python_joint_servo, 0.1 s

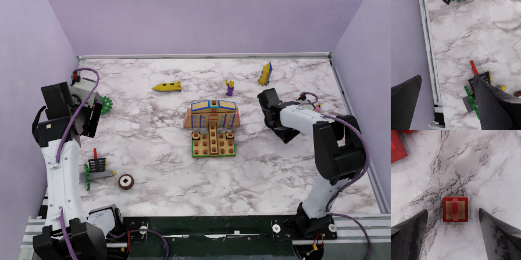R joints 16 104 61 -33 42 71, 355 -298 28, 35 -60 -72, -87 -50 0, 64. L joints 14 62 65 -48 1 30, 278 397 222, 69 17 -71, -11 -93 -34, 65. Camera -166 52 944, 50 -1 -87, -1 -100 0
right.servo_j([0.279, 1.809, 1.058, -0.580, 0.741, 1.231])
right.gripper.move(0.064)
left.servo_j([0.246, 1.083, 1.141, -0.830, 0.010, 0.516])
left.gripper.move(0.065)

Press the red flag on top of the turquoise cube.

right.servo_j([0.268, 1.824, 1.052, -0.559, 0.744, 1.218])
right.gripper.move(0.066)
